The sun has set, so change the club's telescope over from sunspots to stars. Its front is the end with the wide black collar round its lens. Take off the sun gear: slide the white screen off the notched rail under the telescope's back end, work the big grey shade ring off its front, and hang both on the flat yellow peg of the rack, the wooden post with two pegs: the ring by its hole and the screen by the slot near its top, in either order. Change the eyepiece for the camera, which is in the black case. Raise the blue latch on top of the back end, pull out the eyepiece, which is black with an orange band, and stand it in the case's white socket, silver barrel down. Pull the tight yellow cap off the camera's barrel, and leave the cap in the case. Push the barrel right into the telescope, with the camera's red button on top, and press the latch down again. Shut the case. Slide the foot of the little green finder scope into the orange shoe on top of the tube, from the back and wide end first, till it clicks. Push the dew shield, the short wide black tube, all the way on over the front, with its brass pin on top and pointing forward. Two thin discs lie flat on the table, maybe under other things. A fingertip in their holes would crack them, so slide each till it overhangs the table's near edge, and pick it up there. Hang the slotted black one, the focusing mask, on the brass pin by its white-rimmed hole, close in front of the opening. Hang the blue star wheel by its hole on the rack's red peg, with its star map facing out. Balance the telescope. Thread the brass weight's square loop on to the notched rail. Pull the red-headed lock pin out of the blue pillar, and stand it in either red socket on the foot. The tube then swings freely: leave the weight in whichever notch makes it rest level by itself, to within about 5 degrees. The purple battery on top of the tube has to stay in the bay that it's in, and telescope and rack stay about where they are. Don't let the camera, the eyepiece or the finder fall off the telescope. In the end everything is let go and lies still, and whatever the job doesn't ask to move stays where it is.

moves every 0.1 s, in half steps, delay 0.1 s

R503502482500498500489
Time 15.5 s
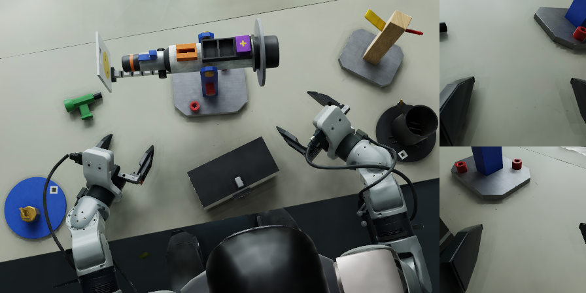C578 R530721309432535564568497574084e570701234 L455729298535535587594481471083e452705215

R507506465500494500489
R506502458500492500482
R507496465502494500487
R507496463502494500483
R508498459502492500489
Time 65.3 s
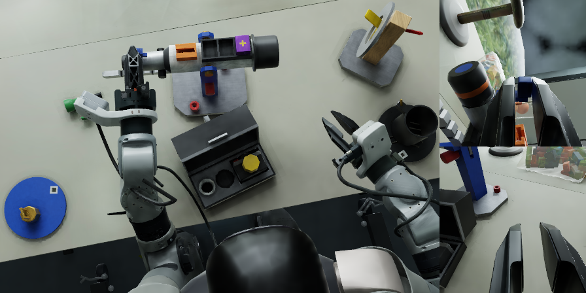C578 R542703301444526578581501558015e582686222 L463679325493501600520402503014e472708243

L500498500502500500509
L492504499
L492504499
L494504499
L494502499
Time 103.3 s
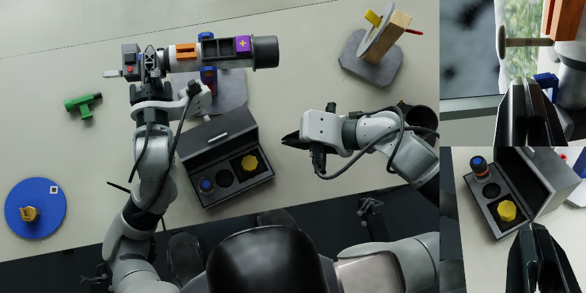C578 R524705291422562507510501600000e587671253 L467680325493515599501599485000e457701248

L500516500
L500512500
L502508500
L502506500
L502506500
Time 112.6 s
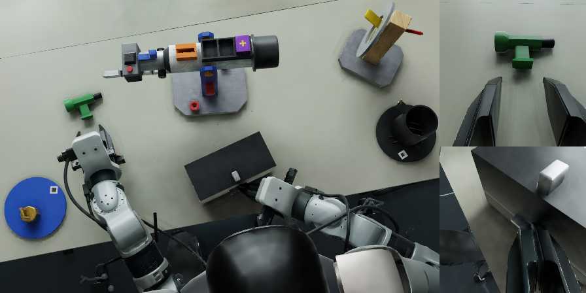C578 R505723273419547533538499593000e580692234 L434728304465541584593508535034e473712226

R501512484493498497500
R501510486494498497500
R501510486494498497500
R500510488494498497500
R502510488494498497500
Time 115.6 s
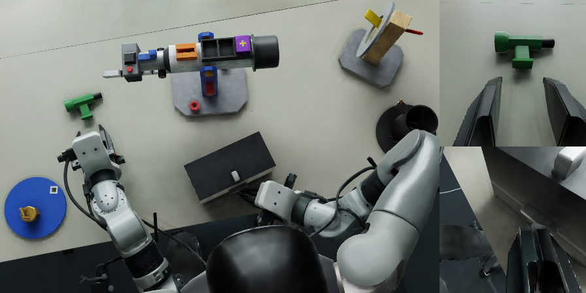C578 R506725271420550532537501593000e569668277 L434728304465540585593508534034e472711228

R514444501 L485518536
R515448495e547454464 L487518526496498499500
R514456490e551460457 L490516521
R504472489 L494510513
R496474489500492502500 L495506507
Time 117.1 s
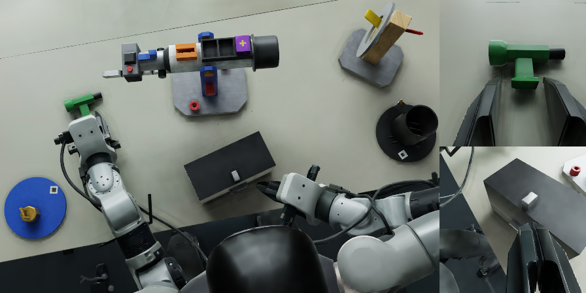C578 R513708272420549534539500592000e583654261 L431731311465542584593509535034e469711233

R494494501 L500500500500500500466
R496498499 L500500500500500500480
L500500500500500500480
L500500500500500500480
hold
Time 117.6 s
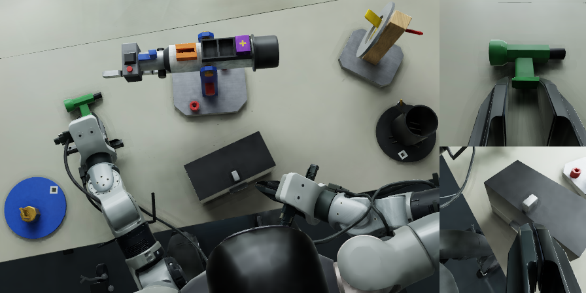C578 R512708272419549533538499593000e583655261 L431731311465542584593509535022e469710234

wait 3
R482492511496502511514 L500480500
R465486524492504521509 L500462500
R460482531491506525514 L502448498503504496490
R465484534494510523508 L507444497503506493490
R464482532492510523514 L523456486514516470490
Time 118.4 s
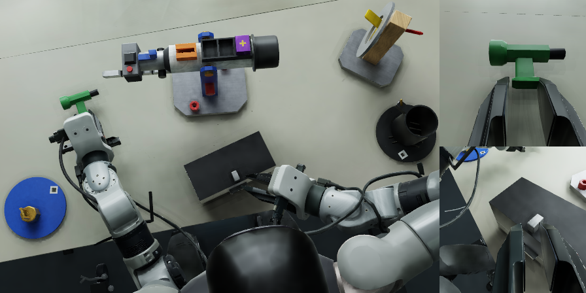C578 R505706274414540531538511592017e580658267 L431724311466542584594508534022e468710234

R459480533489510524510 L537466474524526449490
R457478535489512526513 L545468468530534438490
R455476534487514528508 L547464468532536437490
R457474533487514526512 L549460468532536435490
R460470531485514524509 L549460466531536434490
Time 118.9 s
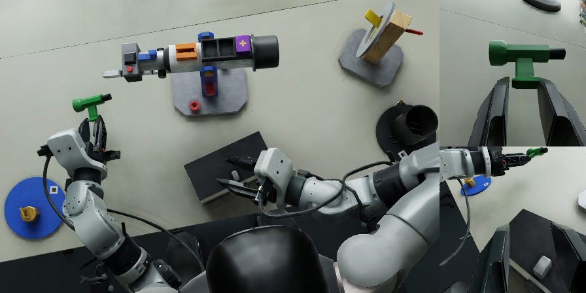C578 R495702279410527533541529587038e574665274 L441716306503530595592462509022e466710231

R469474527488512520516 L549458464529536434490
R475478524491510517512 L550460462527538432490
R476478522490510519515 L550458461525540431490
R472474521488510520510 L550458461525540431490
R465470524485510526512 L550456461523540431490
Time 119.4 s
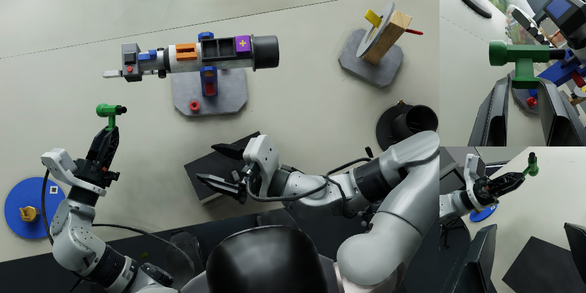C578 R488699282409519536541545580062e568670277 L452706298539500592561425475022e464710230

R461466525483512527507 L548454460523540431490
R461466525480512531510 L546454460521542431490
R462466528480510531507 L544452459521544431490
R464468528480510531512 L537458464517540440490
R467468526482508531509 L532462469516534448490e492500486
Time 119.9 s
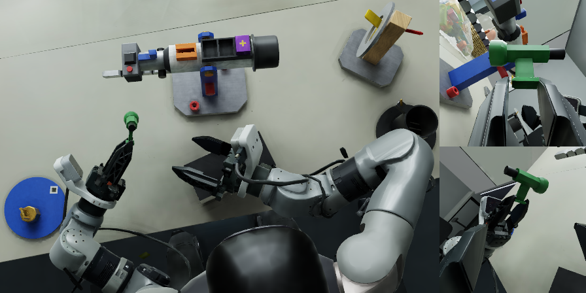C578 R480695284408509539535564568077e562676279 L461697291554467577514413453022e463710229

R467468524479508535500 L525470476511526461490e491500484
R467468526479508537500 L520474479510522467490
R471470525482508531500 L512484488506512481490
R477472524487508526500 L506494491502506488490
R488476518495506515500 L501498494501502494490
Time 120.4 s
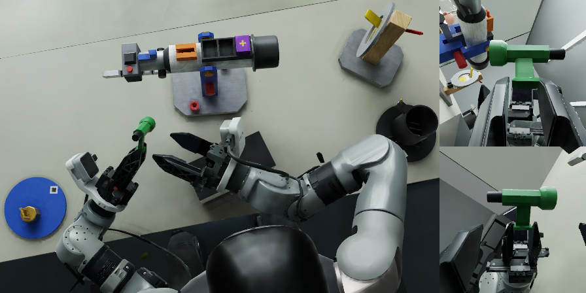C578 R472690287410495543520583552083e555683279 L465692287555449566485417447022e462710228

R495482513501504508500 L499498496e492498488
R500486510 L499498496e492498490
R501486508 L499498496
R501486508
R499486508
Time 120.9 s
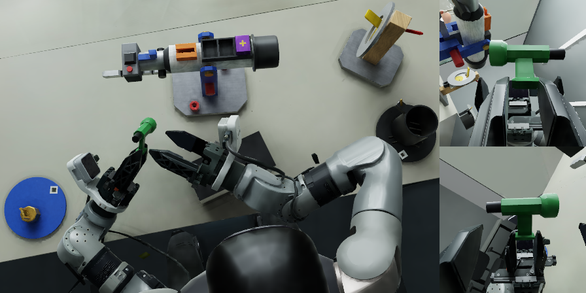C578 R472690288410493544518584550083e554684278 L466692286555448565484417447022e461710227

R499488506
R499492504
R500496500
hold
hold
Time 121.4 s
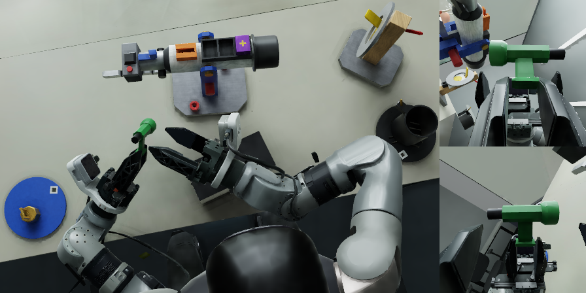C578 R471688289411491544518584552083e553684279 L465692286555447565483417447022e461710226

hold
hold
R487498504
R476496508500498500500
R472496509
R482502507
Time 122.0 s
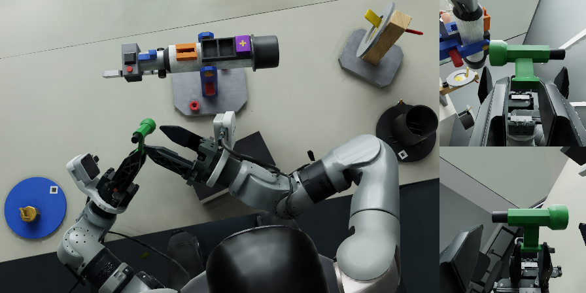C578 R468687289410490543516583553083e552684279 L465692286555447565483417447022e461710226

R484502507e500518490
R486504510e503522486
R484498509
R482494507
R487500506
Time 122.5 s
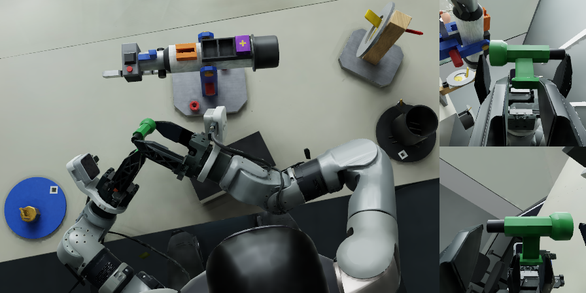C578 R465687291411490544517583553083e550686278 L465692286555447565483417447022e461710226

R489502506e498514491
R491502504e500518488
R493500503
R496498501
R498502500500498500460
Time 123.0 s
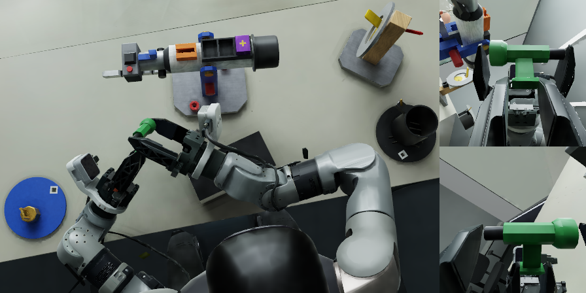C578 R464687292411491544517583553083e549688277 L465692286555447565483417447022e461710226

R498502498500498500460
R498502498498498500460
R498502498498500500460
R498502498498500500460
hold
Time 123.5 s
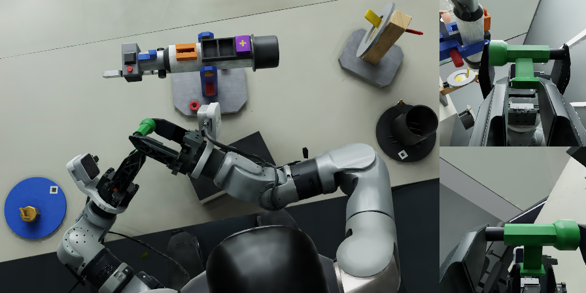C578 R464687292410491544517583553072e549688277 L465692286555448565484417447022e461710226

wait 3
L500500500500500500514
L500500500500500500514
L500500500500500500512
L500500502
hold
hold
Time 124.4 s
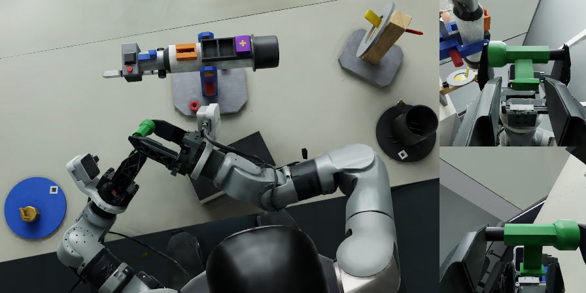C578 R463687292410491544517584552072e549688277 L465692286555447565483417447035e461710226

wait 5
L493506493499498504500
L488512488499496506500
L478518476501494508500
L471524470500492510500
R503494507507506497490e503510493 L456528463495478528500e476486441
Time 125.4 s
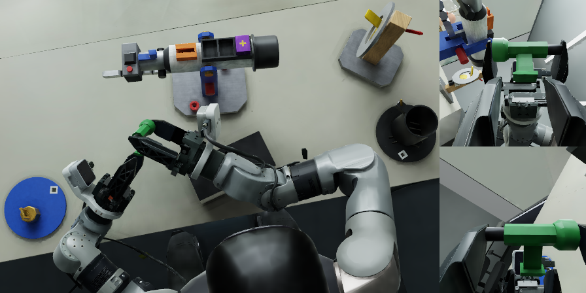C578 R463687292410491543517584552072e549688277 L462695283556451567488416447035e459709221

R506490513514512492490e501508494 L444530461492464543500e485486430
R509478526525522486490 L437526458494456554500
R512470533532528484490 L433524457495452558500
R517464542541538479490 L429530456490450563505
R522462547546548474490 L427530454488452563505
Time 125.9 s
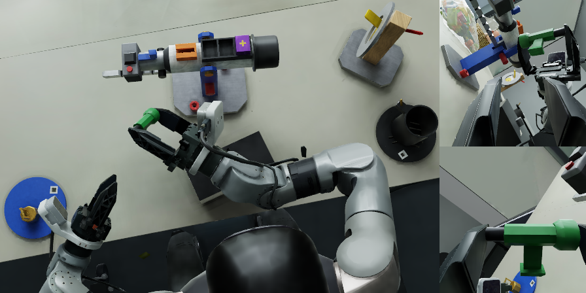C578 R465684296416492554532573560072e548688277 L451703275548474584529414457036e458706209

R523462549546556470490 L425530454486452563500
R525462549545560468490 L424532451484452562500
R527464550541562467490 L422532449482452564500
R531464551537564466490 L420534447478452565500
R531466555533568465490 L422534449476452565505
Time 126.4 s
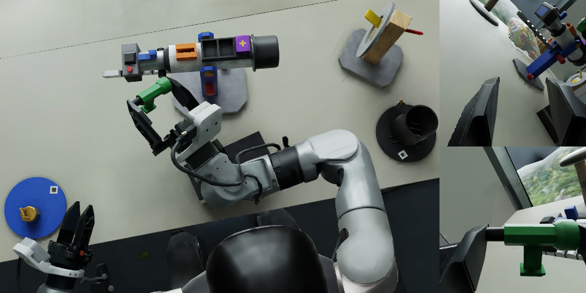C578 R469675306445486582574538556072e538681281 L435712265518503598577437488039e464704200

R532466559533570467490 L422534449474454562505
R528474566529570467490 L417536452472454564500
R527482574526568468490e450498487 L415538454468452565500
R522494569519554473490e461510482 L422540471469458559500
R521500561514542478490 L433538490472466552500
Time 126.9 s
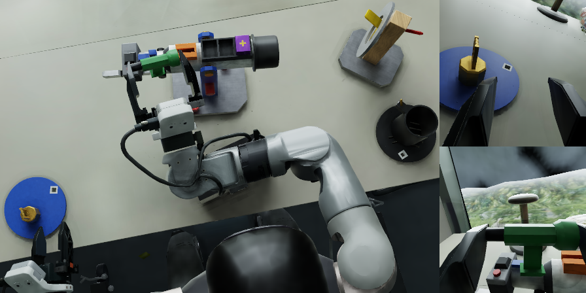C578 R471670318481477595597509522072e528676280 L419722258479522595594478525043e470705199

R516500546509528483490 L447532498477476538500
R510500534506522487490 L462530497480480529500
R508496520505514493490 L475518491487488518500
R508496514505508497490e495508495 L488510490492494511500
R505494505e501508496 L494504489495498505500
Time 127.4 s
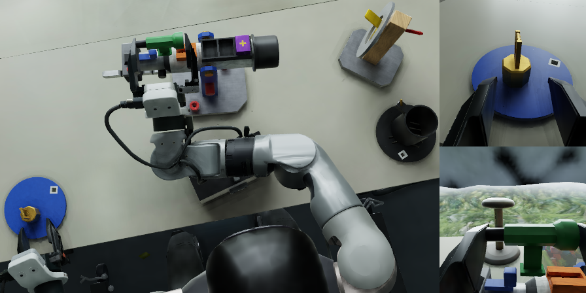C578 R473671324491474596600500509072e523677278 L411727259464526590593499537043e471707203

R505494505 L496500489
R504494503 L496500489
R504498503 L496500491
L496500491
L497498493
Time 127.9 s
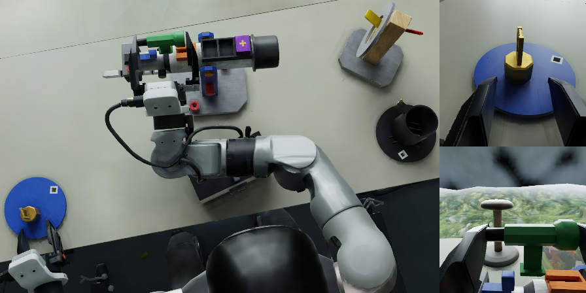C578 R473671325492473596600500508072e524678278 L411727259464526590593500537043e471707203

L497498495
hold
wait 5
R500506500
R498512500
R498514500
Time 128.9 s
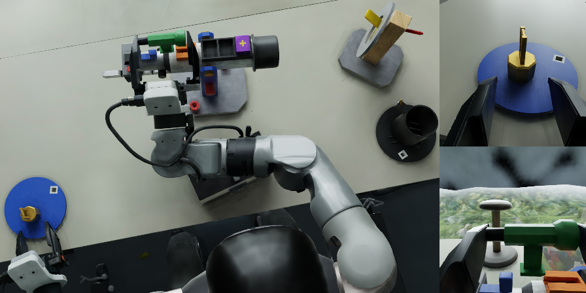C578 R474671325493473596600500507072e524679278 L411727258463526589593501538043e471707202

R498516498
R498516498e498524487
R498516498e499526486
R498504500
hold
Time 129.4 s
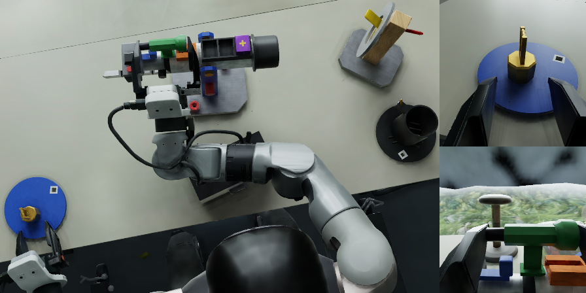C578 R474675325493473596600500507072e523682276 L411727258463526589593501538043e471707202

hold
hold
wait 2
R504500499
R510500500
R514500499
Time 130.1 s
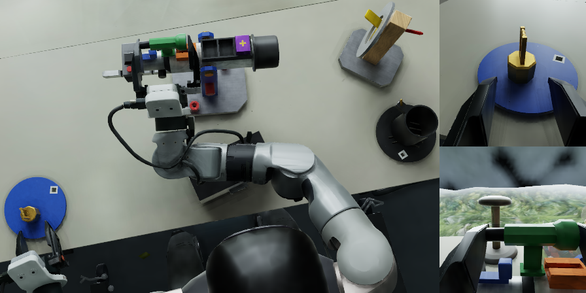C578 R474674325492473596600500508072e524683276 L411727258463526589593501538043e471707202

R516502499
R513502498e511518494
R514502501e510520492
R518498503
R520498504
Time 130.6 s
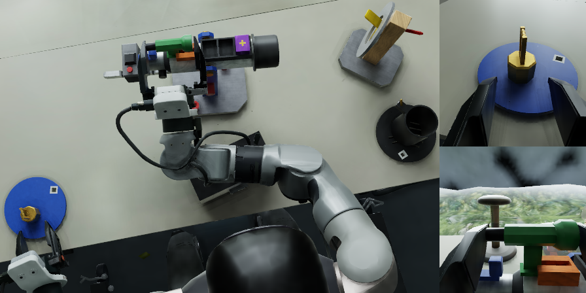C578 R476675325491473596600500509072e527686276 L411727258463526589593501538043e471707202

R520500504
R514500501
R514500501e508518489
R518502501e510522488
R520498504
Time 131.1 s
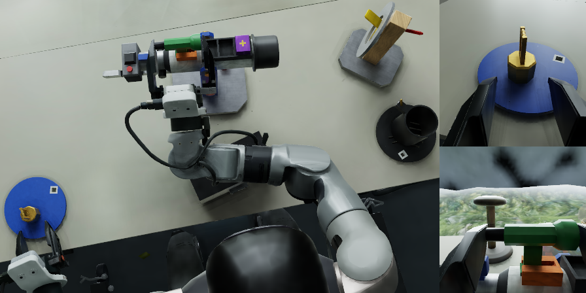C578 R480675325492473596600500509072e530687276 L411727258463526589593501538043e471707202

R518498501
R514500501
R508500499
R504500501e499508492
R504500501e497508493
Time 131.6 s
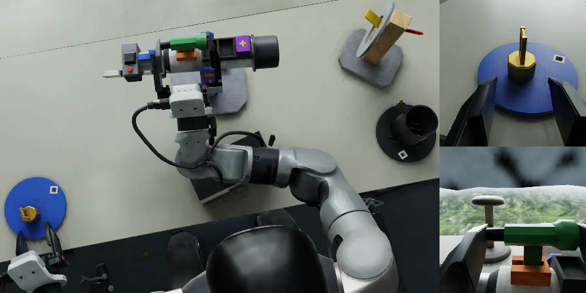C578 R481675325491473596600499509072e532689275 L411727258463526589593501538043e471707202

R506500503
R506500501
R504500501
hold
R504500501
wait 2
R500500500
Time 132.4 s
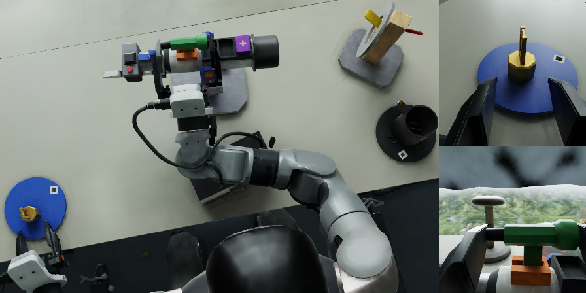C578 R481675325491473596600500509072e532690274 L411727258463526589593501538043e471707202

hold
hold
hold
hold
R500500500500498500514
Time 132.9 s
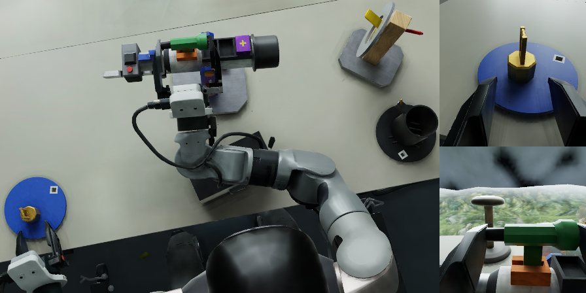C578 R482675325492473596600500509072e532690274 L411727258463526589593501538043e471707202

R500500500500498500513
R498500500500498500510
R493502497
R493502497
R493502497
R494500497
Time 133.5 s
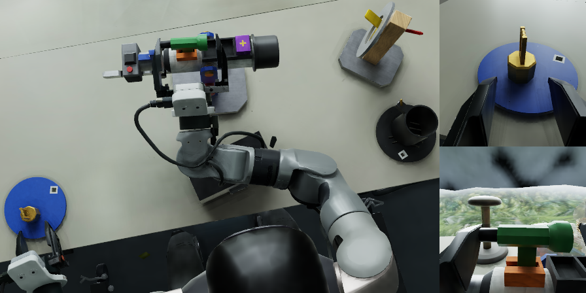C578 R483675326493472596600500507083e532690274 L411727258463526589593501538043e471707202

R496500499
hold
hold
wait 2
L494504511500498500500
L490506521500496500500
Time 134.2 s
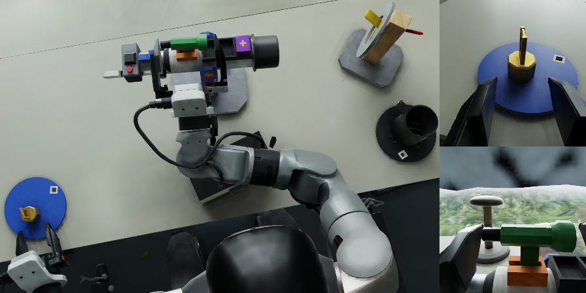C578 R482675325492473596600500508083e532690274 L410727258463526589592501538043e470707203

L489510524
L497510518
L495510515498498498500
L495510515
L495510517
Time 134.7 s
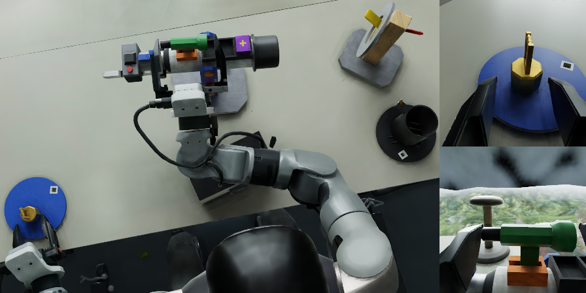C578 R482675325492473596600500508083e532690274 L408727261461526588591501540043e469708205

L497508518498498498500
L497508516
L499506514
L499504514
L500506510
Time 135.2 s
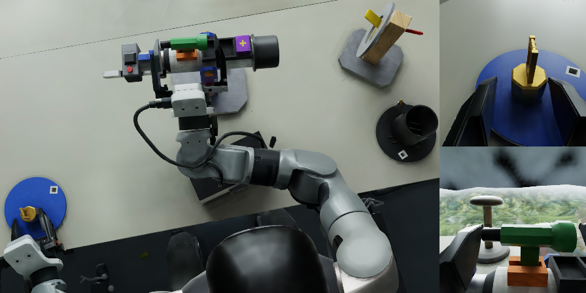C578 R482675325492473596600500508083e532690274 L407728264459527587591501542043e468708207

L501504506
L503504505500500500460
L503502505500500500460
L503502505500500500472
L503502505500502500473
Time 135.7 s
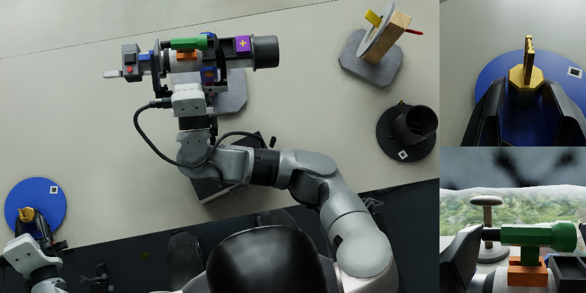C578 R482675325492473596600500508083e532690274 L407729264459527587591501542028e468708207

L503502505500502500473
L503502505500502500473
hold
hold
hold
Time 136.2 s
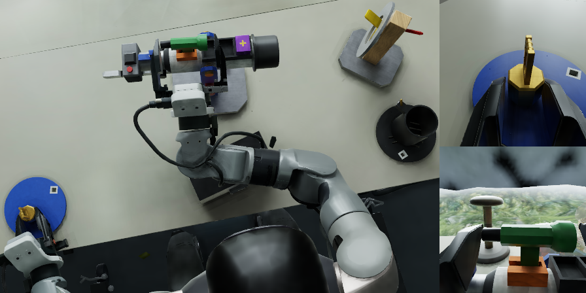C578 R482675325492473596600500508083e533691273 L407729265459527587591501542028e468708207

hold
R500506478 L500484500
R498512455 L500466500
R509520430500500502500 L501448504
R521522420e518546459 L501434508
R571528434500498510500e566554453 L523446551506508503490
R616528455499498518500 L544464592506516501490
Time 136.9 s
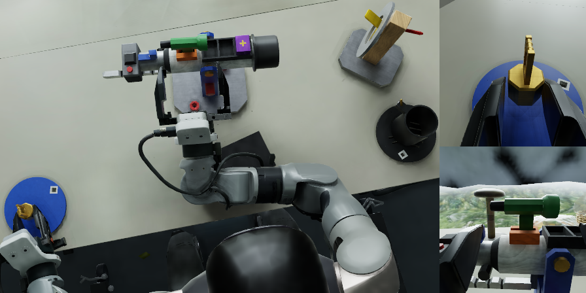C578 R487681313492476597600502509083e539696268 L408722267461529587591500541028e467708208

R638528469498500520500 L563476620506524501490
R632532470494498521500 L569482623502524502490
R633538476491504517500e616502422 L571480621502522502490
R632542480487508514500e606490412 L573478621502522502490
R636540479488516512500 L573476619500522502490
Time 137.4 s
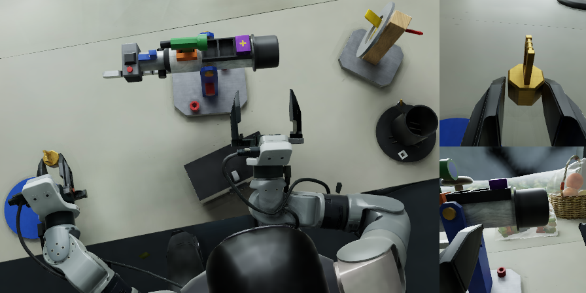C578 R519693308499484599599511503083e565699255 L423718294477527593597498525028e465710219

R635538474488520512500 L576478618499522504490
R633544462482526511500 L576478614498520502490
R633548454477530512500 L579474612500520502490
R634552446474536509500e541456420 L568472592500518502490
R635554444472538507500e533456423 L558472572499514504490
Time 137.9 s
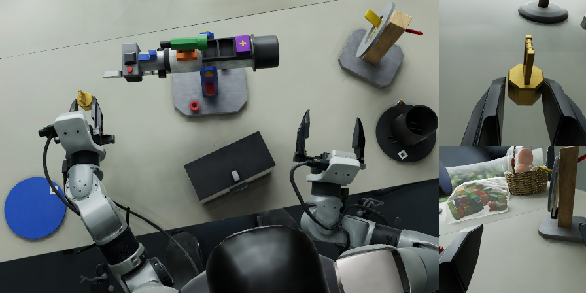C578 R546703301517497598598514483083e580691240 L437714317489528596599498512028e463709234

R637556450469538502500 L535480541502508502490
R638556459470534498500 L516482521
R619554486470526496500 L510484510
R599550512472516495500 L506480509506502503490
R576540520476510496500 L506480509506502503490
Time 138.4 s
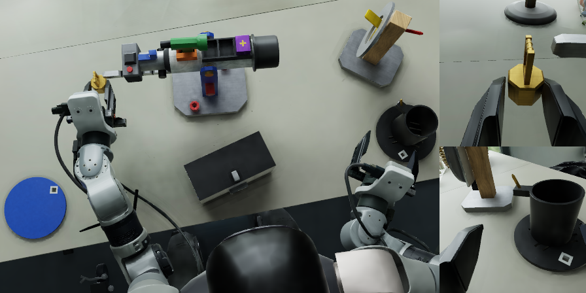C578 R575715295541519589590507457083e586681232 L442713322492530595600499508028e463708239

R565536514478508496500 L506480509506502503490
R540524503486506497500 L505482507
R523514496493504497500 L503486505
R512506492 L502490502
R507504493 L502496502
